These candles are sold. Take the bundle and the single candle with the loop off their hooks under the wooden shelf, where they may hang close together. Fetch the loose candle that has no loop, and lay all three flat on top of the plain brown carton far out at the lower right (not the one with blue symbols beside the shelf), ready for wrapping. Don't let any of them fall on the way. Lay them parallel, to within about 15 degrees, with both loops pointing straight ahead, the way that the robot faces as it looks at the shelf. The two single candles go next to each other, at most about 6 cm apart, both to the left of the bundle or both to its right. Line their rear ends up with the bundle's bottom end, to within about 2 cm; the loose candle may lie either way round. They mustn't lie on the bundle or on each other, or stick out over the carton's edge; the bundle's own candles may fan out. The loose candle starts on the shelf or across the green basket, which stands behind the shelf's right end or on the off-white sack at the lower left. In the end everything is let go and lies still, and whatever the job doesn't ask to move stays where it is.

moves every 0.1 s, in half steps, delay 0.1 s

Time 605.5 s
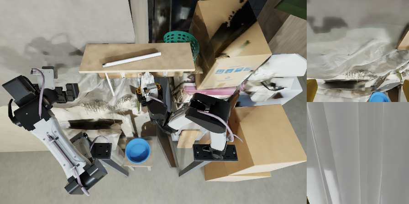C562 R490679370477501597597497523070 L406645348499557582600501500094

R498496500
R498496500
hold
hold
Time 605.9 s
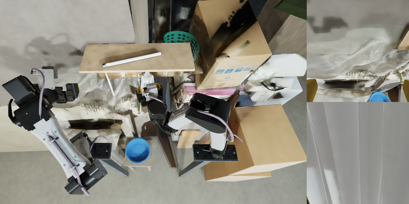C562 R489679370477501597597498523070 L406645348499557582600501500094

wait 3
R500498498
R498496496
R498496478
R498496462
R497500440
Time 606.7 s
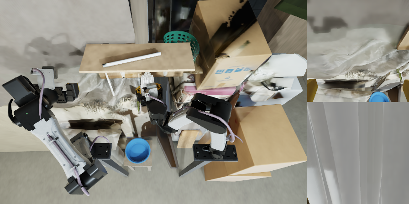C562 R489678369476500597597499524070 L406645348499557582600501500094

R504504429
R512514404500496486490
R520526387499494476490
R553556394500494450490
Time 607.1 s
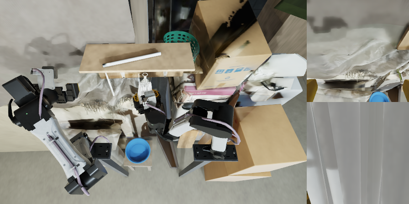C562 R486676356472500596596499528070 L406645348499557582600501500094

R578578409502494427490
R607588448502496413490
R620584475504500411490
R636578507503506415490
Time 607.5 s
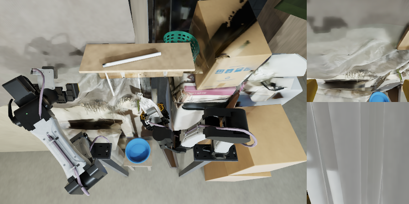C562 R496687342467512594587466535070 L406645348499557582600501500094

R644576524501510415490
R656576543493518416490
R663574552487524419490
R667568552478530428490
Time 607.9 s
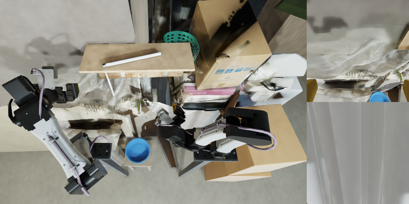C562 R518697346481528594565432533070 L406645348499557582600501500094

R667564550470534433490
R670556542464540444490
R671550533458544450490
R661538522456546463490
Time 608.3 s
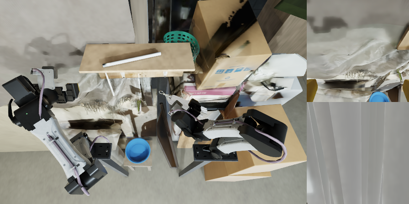C562 R546706355514546588548419534070 L406645348499557582600501500094

R649522520455546473490
R637506517458546485490
R632498512459546490490
R631494502457544497490
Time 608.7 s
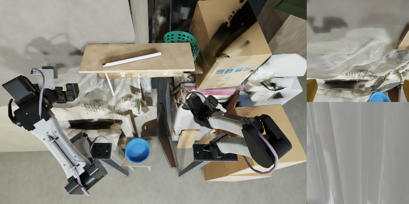C562 R573709358545562564550423540070 L406645348499557582600501500094

R633494497456544503490
R634494491459544509490
R633494487459542515490
R635494481462538520490
